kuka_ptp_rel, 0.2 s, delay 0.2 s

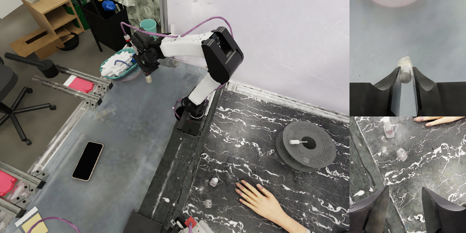R joints 43 26 29 -33 -18 -11, 124 -127 159, 38 78 -50, 90 -43 1, 46. L joints 166 71 45 -28 8 10, -282 392 108, -53 28 -80, 45 89 1, 15. Camera 76 -138 778, -19 46 -87, 93 37 -1

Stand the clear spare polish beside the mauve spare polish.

R: GRIP(45.2)
L: PTP_REL {A1 -11.36, A2 -7.44, A3 -1.10, A4 -5.80, A5 -1.37, A6 -1.70}
L: GRIP(0.3)
